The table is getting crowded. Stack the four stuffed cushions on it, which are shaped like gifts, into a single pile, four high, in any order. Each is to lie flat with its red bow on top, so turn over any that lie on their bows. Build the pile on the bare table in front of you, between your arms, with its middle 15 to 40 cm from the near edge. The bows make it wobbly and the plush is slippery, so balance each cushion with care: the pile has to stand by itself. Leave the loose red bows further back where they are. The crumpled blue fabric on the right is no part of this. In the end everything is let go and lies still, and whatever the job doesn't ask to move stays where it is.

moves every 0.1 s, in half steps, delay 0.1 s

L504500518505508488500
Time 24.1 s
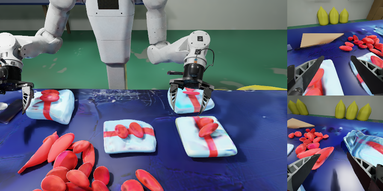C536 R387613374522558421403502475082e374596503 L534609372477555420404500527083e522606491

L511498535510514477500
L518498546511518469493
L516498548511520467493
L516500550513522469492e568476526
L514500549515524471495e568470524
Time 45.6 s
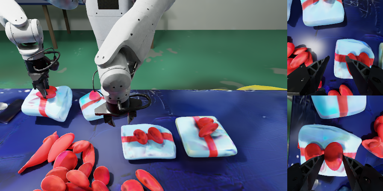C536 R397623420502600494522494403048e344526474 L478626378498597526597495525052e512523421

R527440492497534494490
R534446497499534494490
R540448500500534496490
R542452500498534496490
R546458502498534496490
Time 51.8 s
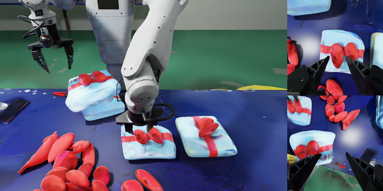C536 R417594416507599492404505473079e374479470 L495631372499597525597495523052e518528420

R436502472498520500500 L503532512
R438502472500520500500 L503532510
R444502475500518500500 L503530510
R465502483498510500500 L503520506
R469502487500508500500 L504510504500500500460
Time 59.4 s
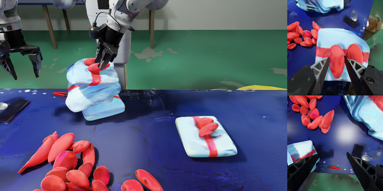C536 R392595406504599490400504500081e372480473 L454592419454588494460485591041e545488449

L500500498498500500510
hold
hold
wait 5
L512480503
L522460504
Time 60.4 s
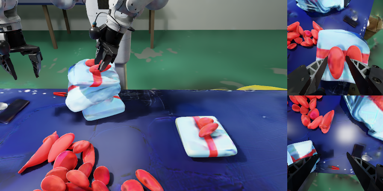C536 R392595406504599490400504500081e372480473 L455591419454589494460486591052e546488450

L537448495
L547448490
L558468481496498502500
L564488476494498501500
L568498478
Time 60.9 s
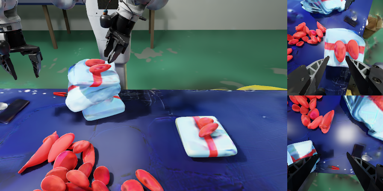C536 R392595406504599490400504500081e372480473 L467582417455589492461488591052e556489461

L541498486
L542500482496496502500
L558506479
L566506476496498500500
L544502482
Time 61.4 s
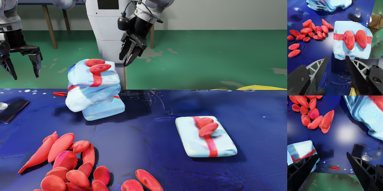C536 R392595406504599490400504500081e372480473 L481584413455589489460491591052e566495468

L542504482
L558508477498498502500
L567510472496496502500
L542504482
L542506482498498502500
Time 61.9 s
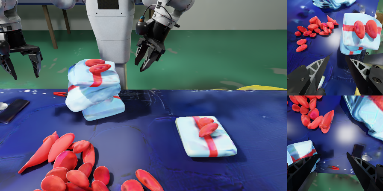C536 R392595406504599490400504500081e372480473 L495586408456589487459493591052e572501474

L556510477496498500500
L567514474496496500500
L542506482
L544508482498498502500
L556514477496500500500
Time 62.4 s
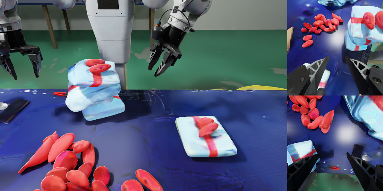C536 R392595406504599490400504500081e372480473 L507588403456588484459496591052e575506478

L567518472496498500500
L542510482e511522509
L544512484498496500500e511526509
L552516479496498502500
L567520474
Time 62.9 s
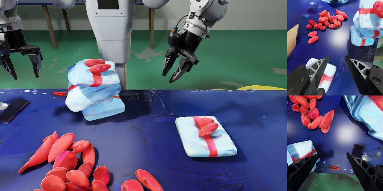C536 R392595406504599490400504500081e372480473 L521592398457588481459499591052e577510480

L544512482
L544518484498498500500
L554524479496498500500
L566528476498496500500
L543520486
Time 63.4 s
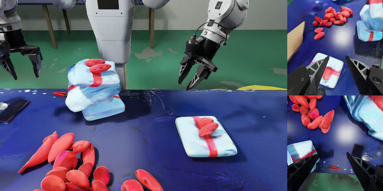C536 R392595406504599490400504500081e372480473 L534596392457587477458503591052e578513480

L541522486498498498500e505520492
L550528478e505522488
L560534475498498502500
L541526486
L539530488500498498500
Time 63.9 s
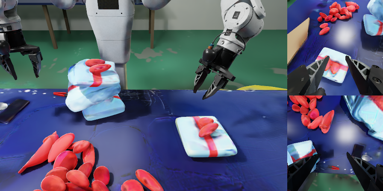C536 R392595406504599490400504500081e372480473 L547602386457587475457505590052e579516477

L546534480496500498500
L554542479
L539534488
L523534492500498500500
L515534491
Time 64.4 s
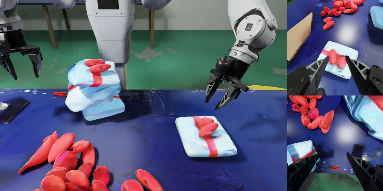C536 R392595406504599490400504500081e372480473 L557609381458586472457508590052e577517471

L513532493
L511526493
L507522495500500498500
L506518497
L504514496
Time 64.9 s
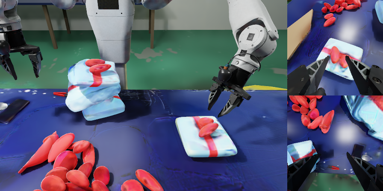C536 R392595406504599490400504500081e372480473 L560615380458586471456509590052e576519466

L505512494
L504512496
L504512496498500500500e502510498
L502510496
L502506500
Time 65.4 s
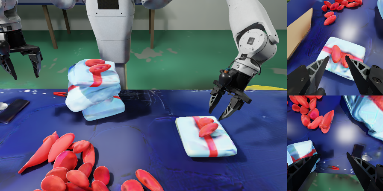C536 R392595406504599490400504500081e372480473 L561618379459586471457510590052e576520464

hold
hold
hold
L495518493
L487536489
L483544492
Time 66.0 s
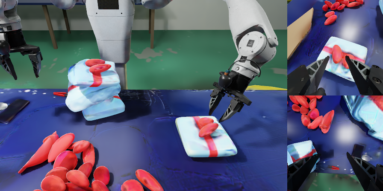C536 R392595406504599490400504500081e372480473 L560620377458586470456510589052e576521463

L484538495
L486530495
L490518495
L492514495
L493514493
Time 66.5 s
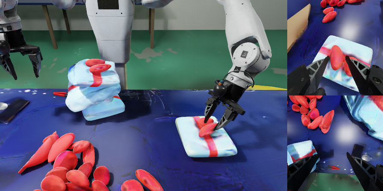C536 R392595406504599490400504500081e372480473 L557628376458586470456510589052e573524458

L492514495
L492512497
L492512497
L492512495
L492512495
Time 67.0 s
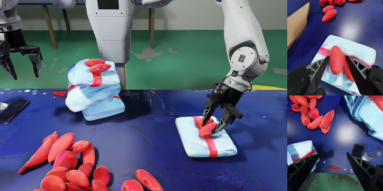C536 R392595406504599490400504500081e372480473 L556631375458586470456510589052e572525455

L494506497500500498460
L496502500500500498460
L498500500500500500462
L500500500500500500463
L500500500500500500464
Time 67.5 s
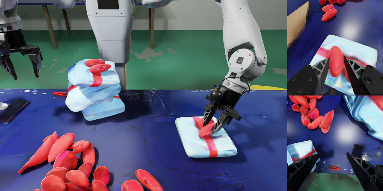C536 R392595406504599490400504500081e372480473 L555632374459586470456510589037e572525455

L500500500500500500464
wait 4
L498478500
L498456500
L492422499498504502490
L486402501496508502490
L469392505494508501490
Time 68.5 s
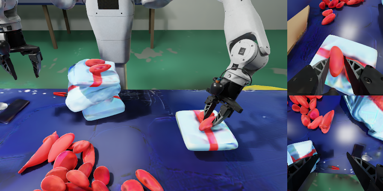C536 R392595406504599490400504500081e372480473 L554622376459587472458509590037e574521459

L457392512494508501490
L440398517494510503490
L434402518494510503490
L427410525496512504490e517508552
L423414527494512503490e516516546
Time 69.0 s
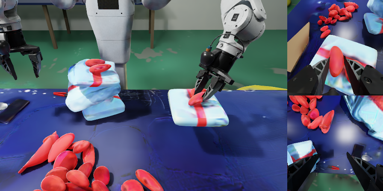C536 R392595406504599490400504500081e372480473 L542599382456586474465510593036e577515472

L417420529494510503490
L417426533494510501490
L414432536494512501490
L412436536494512503490
L423444531496510504490
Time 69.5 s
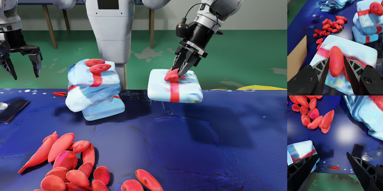C536 R392595406504599490400504500081e372480473 L521582391453585476474512596036e579516480

L433454526496508502490
L440462525496508500490
L464476517498506500490
L464478517498504500490e498498498
L450472524498504500490
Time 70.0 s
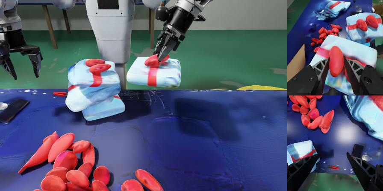C536 R392595406504599490400504500081e372480473 L507573397450584477479514597036e579514481

L435468528496508502490
L464484517498506500490
L464484519500506500490
L447478525500506500490
L437474530496508500490
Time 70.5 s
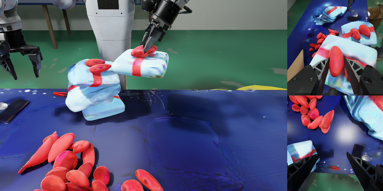C536 R392595406504599490400504500081e372480473 L495567402448583478483515597036e577510480

L464486519
L462488519498504500490
L448482523500504500490
L437478532498508500490
L464488519498506498490
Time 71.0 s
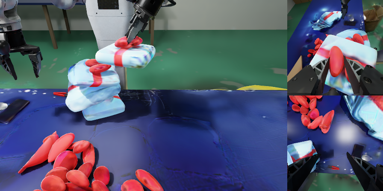C536 R392595406504599490400504500081e372480473 L482562408447582479487517598036e574504477

L462492521498506498490
L445488525498506500490
L435484532498508500490
L462492519
L462496519498506500490
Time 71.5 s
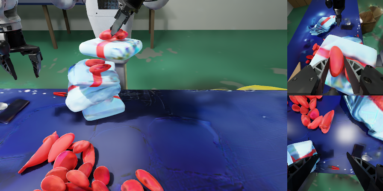C536 R392595406504599490400504500081e372480473 L470558414445581480491518598036e569497474

L447494525
L443496531498508500490
L460498522498506498490
L468508517500504498490
L473514514500504500490
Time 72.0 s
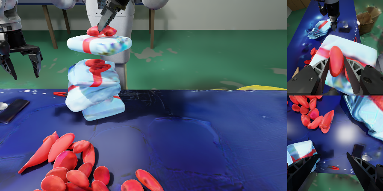C536 R392595406504599490400504500081e372480473 L459557419444581481495520598036e564491470

L477516514
L479512512500504500490
L483508510
L487508509
L487506507
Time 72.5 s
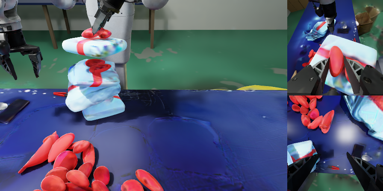C536 R392595406504599490400504500081e372480473 L454560421444581482497520598036e560489467

L487506507498502500490
L487506507
L489506509
L493504505500502500490
L496502504
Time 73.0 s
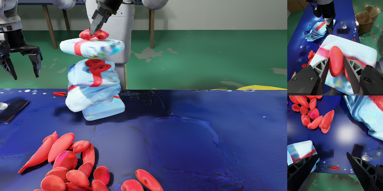C536 R392595406504599490400504500081e372480473 L451561422444581481497521598036e559488466

hold
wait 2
L498512502
L496520502
L498524504
L500520502
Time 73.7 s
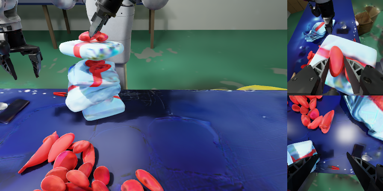C536 R392595406504599490400504500081e372480473 L450563423443580481498521598036e558488464

L502518500
L500516500
L500510500
L502510502
L502512500
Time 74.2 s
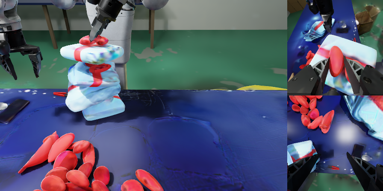C536 R392595406504599490400504500081e372480473 L450567423443580482498521598036e557488463

L502514500
L500508500502502500514
L500504500502502498513
L500500498500500500511
hold
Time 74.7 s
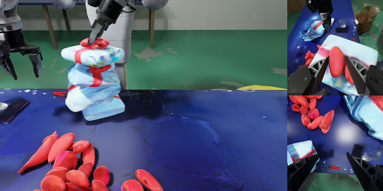C536 R392595406504599490400504500081e372480473 L450568423443581483499520598048e557489462

hold
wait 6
L512486503
L522472506
L526456504
L528450507
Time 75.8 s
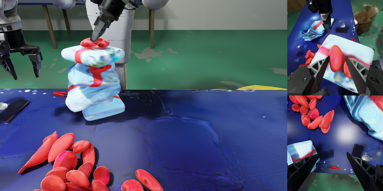C536 R392595406504599490400504500081e372480473 L453565424444581483499520598048e560490466

L528436507498500502527
L528424507498500502527
L541426510496498502522
L557434513496498502509
L535462507
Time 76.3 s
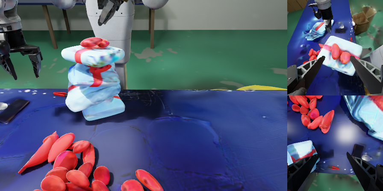C536 R392595406504599490400504500081e372480473 L463551428444582484499519598080e568494476

L508482497
hold
hold
hold
hold
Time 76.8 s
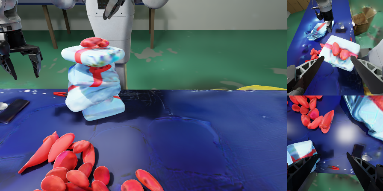C536 R392595406504599490400504500081e372480473 L466548428444581482499520598082e571498480

hold
hold
hold
hold
hold
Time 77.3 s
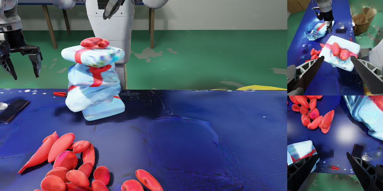C536 R392595406504599490400504500081e372480473 L466547428443581482498520598082e571498480

hold
hold
hold
hold
hold
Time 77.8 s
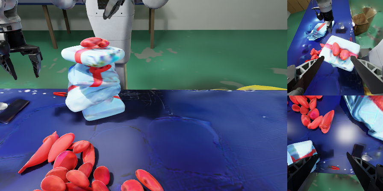C536 R392595406504599490400504500081e372480473 L466547428443581482498520598082e571498480

done
